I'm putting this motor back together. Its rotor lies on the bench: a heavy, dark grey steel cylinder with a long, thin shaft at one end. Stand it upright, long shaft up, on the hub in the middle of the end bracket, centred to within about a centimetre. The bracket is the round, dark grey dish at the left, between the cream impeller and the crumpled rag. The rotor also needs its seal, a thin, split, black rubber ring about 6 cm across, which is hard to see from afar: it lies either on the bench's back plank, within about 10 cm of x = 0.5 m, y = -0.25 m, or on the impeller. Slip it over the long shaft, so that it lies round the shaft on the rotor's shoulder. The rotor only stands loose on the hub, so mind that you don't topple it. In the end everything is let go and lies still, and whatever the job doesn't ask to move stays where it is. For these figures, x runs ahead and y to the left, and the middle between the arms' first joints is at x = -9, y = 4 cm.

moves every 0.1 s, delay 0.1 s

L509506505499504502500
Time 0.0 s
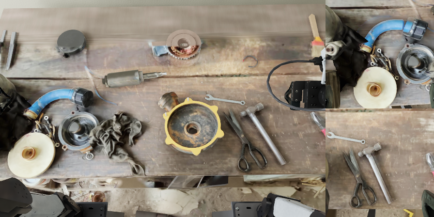C566 R591643321498589546600502499098 L385642320502589546600499499098

L518511511498508505500
L535519520497515509500
L546522524497520512500
L555526527496523515500
L557530528495524517500
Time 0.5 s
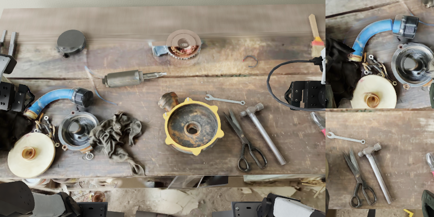C566 R591643321498589546600502499098 L401653331504591540596508474098

L558532530495525519494
L555535532494525520494
L554540534493525520495
L553542535493526520500
L554540535494528521500
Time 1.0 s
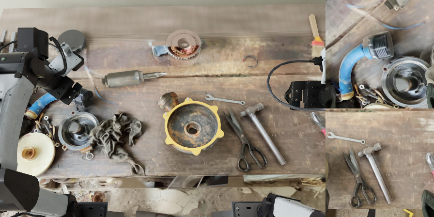C566 R591643321498589546600502499098 L428669345498595532575522438091

L554536538495529521500
L556529543498530520500
L556525545499530519500
L554524543499529518494
L551524539499528517494
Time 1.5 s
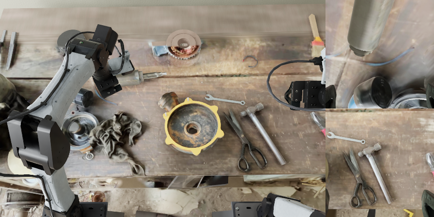C566 R591643321498589546600502499098 L454688361487596524539528412088

L540518531499524514500
L531512525500520511500
L517501517501512507500
L508495511502507504500
L503493506503504503500
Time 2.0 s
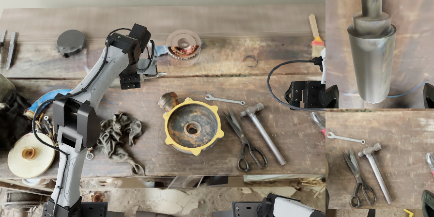C566 R591643321498589546600502499098 L465695369481595524516527405085

L502493505503503502500
L502495503502503502500
L503495502501503501500
L503495502
L503496502
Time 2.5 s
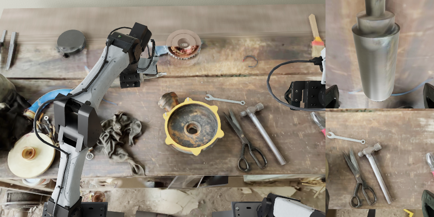C566 R591643321498589546600502499098 L465694370480594526513529405085

hold
hold
L500502500
hold
hold
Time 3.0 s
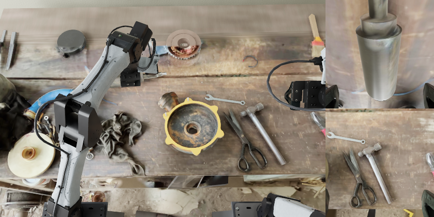C566 R591643321498589546600502499098 L466694370480594526512529405085

hold
hold
L497513505498499500500
L494526510496499499500
L491536512494498499500
L490536510494498499500
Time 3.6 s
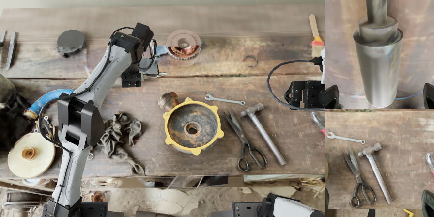C566 R591643321498589546600502499098 L466700372478595523511526404085

L489523510496498498500
L491515509498498497493
L493511509498499496493
L494513508498499496500
L494512506498499497500
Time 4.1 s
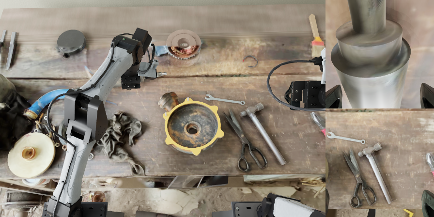C566 R591643321498589546600502499098 L464708374478596518512521403079

L494511505498499497495
L495509506499499497495
L495508506499498497500
L494509506498498497500
L494510505498498497500
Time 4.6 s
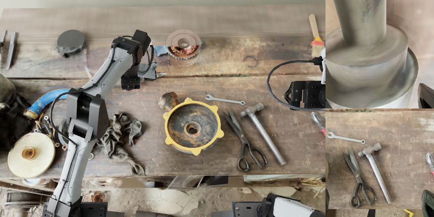C566 R591643321498589546600502499098 L463712375479596516512519402074

L493509504498498497500
L494506502498498498492
L494503503499498498492
L495502502
L495501502
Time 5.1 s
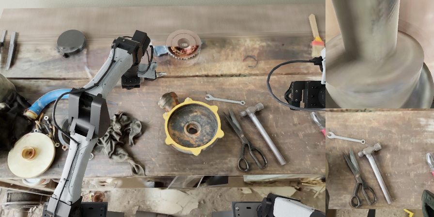C566 R591643321498589546600502499098 L463714375479597515512518402067

L494501502
L494501502
L495502501499499498460
L497502500499499498460
L499502499499500499460
L499502499499500499460
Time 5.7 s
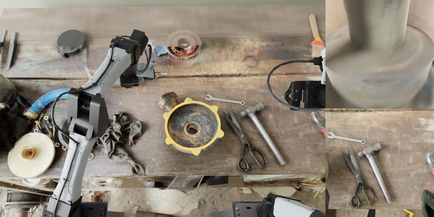C566 R591643321498589546600502499098 L462714376480597514513517402059

L499501499499500499460
L499502499
L499502499
L499501499
L499501499
L499501499
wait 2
L499501499
L499501499
L499502499
L499501499
L499502499
L499501499
L500493502502500499490
L502484506504500498490
L502485505504500498490
L502485506504500498490
L502485505504500498490
L502485505504500498490
L502485505504500498490
L502485505504500498490
L502486505504500499490
L502486505504500499490
L502486505504500499490
L502486505504500499490
L502486505504500499490
L502487505504500499490
L502487505504500499490
L501487505504500499490
L501487504504500499490
L501488504503500500490
L501488504503500500490
L501488504504500500490
L501488504504500500490
L501488504503500500490
L501489503503500500490
L502489504503500499490
L502489504503500499490
L502489504503500499490
L502489503503500499490
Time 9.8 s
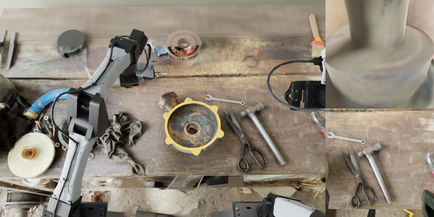C566 R591643321498589546600502499098 L462714376482597514513517402059

L502489504503500499490
L501490503
L501490503
L501490503
L501490503
L501491503
L501491503
L501491502
L499491501
L499491501
L499491501
L499491501
L499491501
L499491501
L499491501
L501471506507500498490
L504450510511500495490
L504427510516500494490
L505404511521500492490
L503392505522499491490
L500379498523498490490
L495372488522496488490
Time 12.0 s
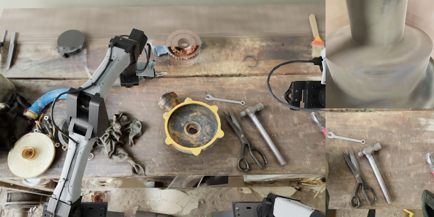C566 R591643321498589546600502499098 L463714376483597515514517402059

L490366479521494487490
L485361470520493486490
L480355469521491486490
L477351469523491487490
L475347470526490487490
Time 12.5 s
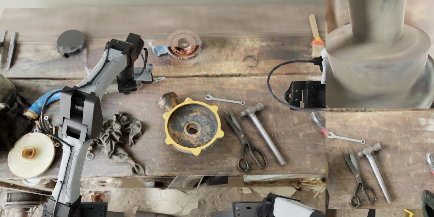C566 R591643321498589546600502499098 L460714366485599505520508402059

L473344467528490487490
L473341463529490486490
L473338460531489482490
L471337454532487477490
R500504505 L468336448533483469490
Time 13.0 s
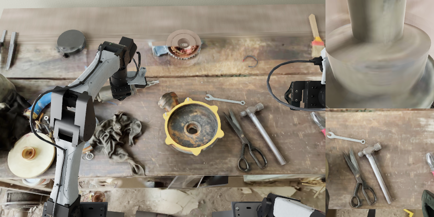C566 R591643321498589546600502499098 L455712360485599499526503404059

R500508510502500500500 L463337442534480462490
R501516519504500500492 L459339438536476454490
R500522525504501500492 L455344434538473446490
R499528531505501500488 L454355432539471442490
R498532536506501500491 L457371431539471440490
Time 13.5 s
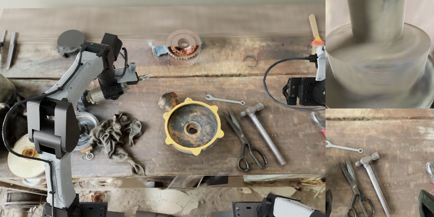C566 R592650330499585553600501499088 L448696354504599511541509409059

R499537538505501500487 L466394435537474443490
R499539538504501500491 L483430447528481452490
R499539538504501500488 L509479477518492458490
R499539538505502500491 L529520498510503455490
R499540539505502500487 L527535497505506455490
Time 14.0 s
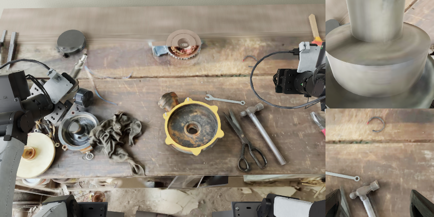C566 R592664349499578563600501500070 L428663333524568569578529445059

R499540538505502500491 L517524491507503458490
R499541538504502500488 L510501495515502462490
R499541538504502500491 L512482502522504465490
R499541539505502499487 L517478505523510468490
R499541539505502499490 L522486503519515469490
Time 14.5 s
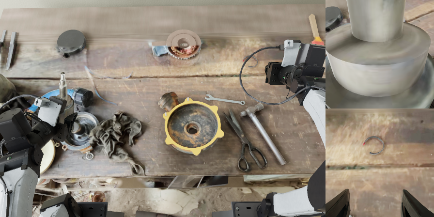C566 R592680368501569572600501498050 L421675328523548585594512467059

R499541537504502499487 L522501501513518471490
R499541537504502500491 L519512500509518473490
R499537534504501500490 L518508498509518477490
R499531533504501500493 L518502498510519481490
R498518528505501499494 L520496498510520486490
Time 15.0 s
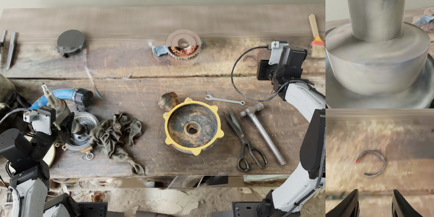C566 R593698382502565576600500497034 L418678327526526593596500473059

R498506526506501499500 L522494499509521489490
R497494520505501499500 L523496500507521492490
R498489516505501499500 L521501502505521494490
R498488513504501499500 L518505502501519494490
R498489511504501500500 L516508501499516495490
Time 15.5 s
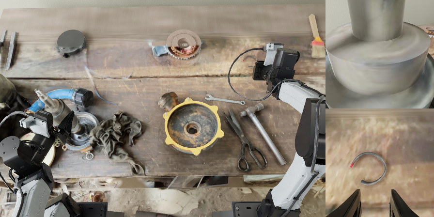C566 R593702386502563577600500497032 L420674327534513593594501466059

R498490511503501500500 L514508501499514495490
R497490511503501500500 L513507501499514496490
R498492508 L512507501499514496490
R499497504 L512506501499514496490
L512506501499513496490
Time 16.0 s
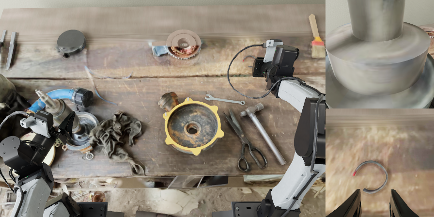C566 R592700388503561579600500496032 L421675327535513593594500465059

L512506502499513496490
L512506502499513496490
L512506502499513497490
L512506502499513497490
L512506502499513497490
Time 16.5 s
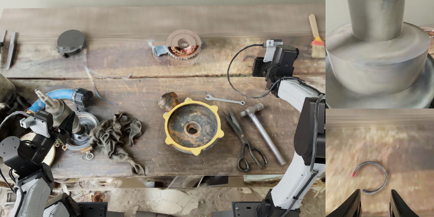C566 R592700388503561579600500496032 L421675327535513593594499465059

L512505502500513497490
L512505502500513497490
L512505502500513497490
L514510498500518497490
L517515494500522498490
L520521490499526496490
L523524487499529495490
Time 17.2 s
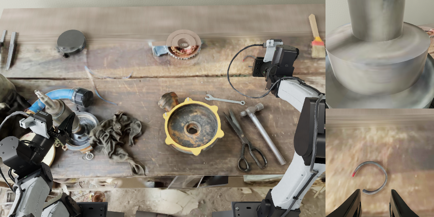C566 R592700388503561579600500496032 L420677326539513591592498461059

L524524486499529495490
L525524484499529494490
L524523484500527494490
L524522483500526493490
L522521484497523491490
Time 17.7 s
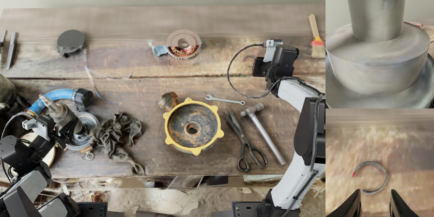C566 R592700388503561579600500496032 L422682326549513586587498451059

L522522484494520489490
L521522485493518488490
L520525486491517487490
L520525486490517487490
L520524486491517487490
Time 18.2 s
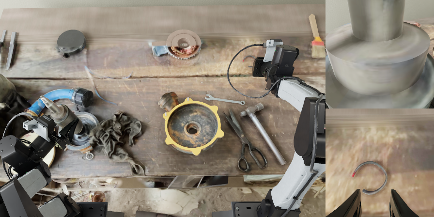C566 R592700388503561579600500496032 L422683325551513585586497449059

L520524486491517487490
L520524485491517487490
L520524485491517487490
L520524485491517487490
L520524486491516487490
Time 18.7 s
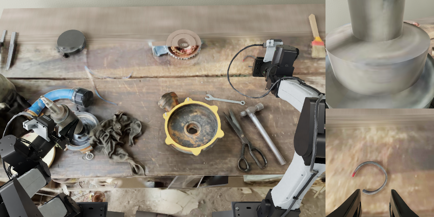C566 R592700388503561579600500496032 L422683325552512584585498447059

L519524487490515487490
L518524487489513487490
L516523488489511488490
L516523488489509489490
L515523488489507489490
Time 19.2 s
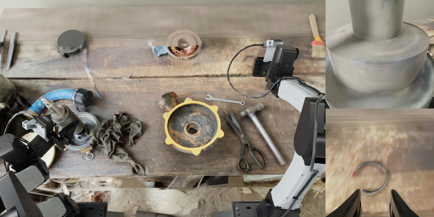C566 R592700388503561579600500496032 L423682325558510581581498442059

L514523488489506490490
L513522489489505490490
L511521489489503490490
L510522489488502490490
L509521490488501490490
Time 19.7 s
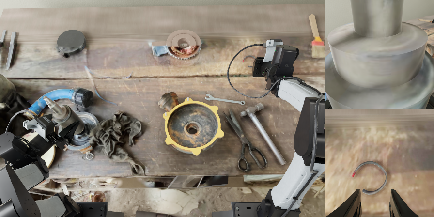C566 R592700388503561579600500496032 L424682325562508578578499438059

L509521490488500490490
L509521490487500490490
L508521490487500490490
L508521490487500491490
L508521490487500491490
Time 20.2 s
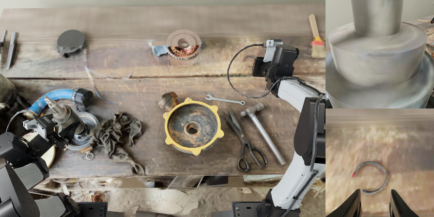C566 R592700388503561579600500496032 L424682325563508577578499437059

L509521490488499491490
L508521490488499491490
L508521490487499490490
L508521491487499490490
L500500500500500500490
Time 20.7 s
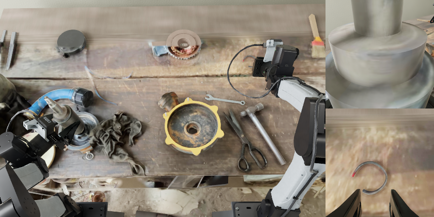C566 R592700388503561579600500496032 L424682324563508577577500437059

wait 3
L500501500499500499532
L501501500499500499532
L499502501499499500525
L491504506499493502500
L489504507500492503500
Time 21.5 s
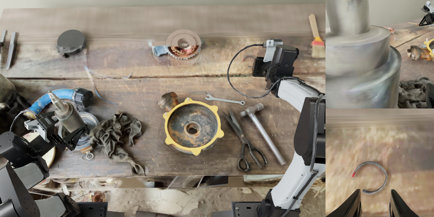C566 R592700388503561579600500496032 L427682322569507572572496431090

L490503507501492504500
L490503507500492503500
L491503507501493503500
L490500501500490502500
L489499495498488500500
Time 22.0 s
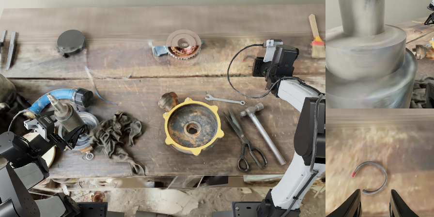C566 R592700388503561579600500496032 L425682324565508576576499435090

L488495489496485500500
L486491487496483500500
R504509507500499499500 L486486484497481503500
R508518514501498499500 L486484483496480504500
R511527518 L487480481496481506500
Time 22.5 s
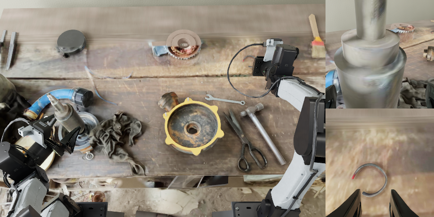C566 R592700391503559581600500496032 L422678317548514587588492453090

R513534516498497500500 L486476482497482508500
R513531514498497500500 L485464482497484511500
R515526512 L486458481495485513500
R512521507 L488454480493488515500
R509520503 L489453479492490516500
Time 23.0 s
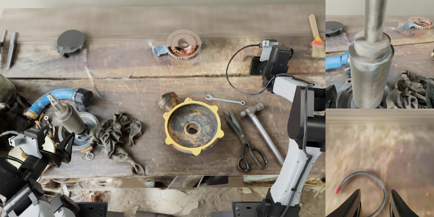C566 R594712398501560580600500498032 L420669307528531591596486475090

R507520499 L490458481492493516500
R507521498 L491463483493495514500
R507517497499499500495 L492471485492496512500
R507513496498499500495 L492473485493497511500
R507512494497499500495 L493481491496499510500
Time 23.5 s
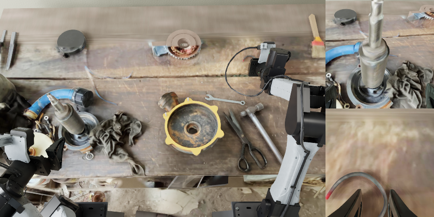C566 R594715399500558581600500500028 L420656298517548586599491486090

R508511494497499500495 L493488498500501509500
R508512494497500500495 L497494500501502505500
R509512494497500500495 L498495500
R508511495497501500495 L498494501
R506511495497501499495 L499493501
